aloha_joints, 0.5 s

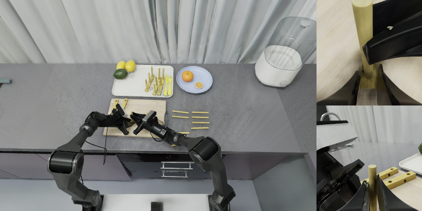R joints 40 116 -62 -20 -52 25, 371 111 93, 54 84 1, 83 -53 -17, 8. L joints -6 94 -58 -58 44 92, 363 132 34, 35 -58 -73, -86 -51 -1, 18. Camera -137 -38 942, 56 2 -83, 0 -100 -3
[-0.097, 1.643, -1.010, -1.021, 0.765, 1.606, 0.18, 0.707, 2.017, -1.089, -0.357, -0.915, 0.442, 0.08]

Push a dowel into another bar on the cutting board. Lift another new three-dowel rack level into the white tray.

[-0.097, 1.643, -1.010, -1.021, 0.765, 1.606, 0.00, 0.741, 2.019, -1.077, -0.309, -0.903, 0.253, 0.00]
